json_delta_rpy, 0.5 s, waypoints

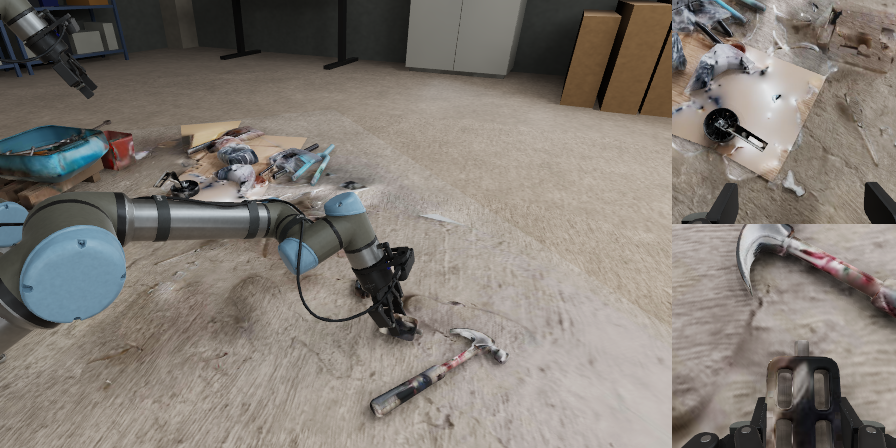R 947 -356 33, 33 -33 -89, -70 -71 1, 51. L 375 378 436, 50 2 -87, 0 -100 -2, 87. Camera 561 -932 688, 33 80 -50, 93 -38 0

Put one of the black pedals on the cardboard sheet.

{"right": {"position": {"x": 1.1, "y": 0.1, "z": 37.5}, "rotation": {"roll": 0.1, "pitch": -0.4, "yaw": 0.0}, "grip": 0.12}, "left": {"position": {"x": 0.0, "y": -0.1, "z": 0.0}, "rotation": {"roll": 0.0, "pitch": -0.1, "yaw": 0.0}}}
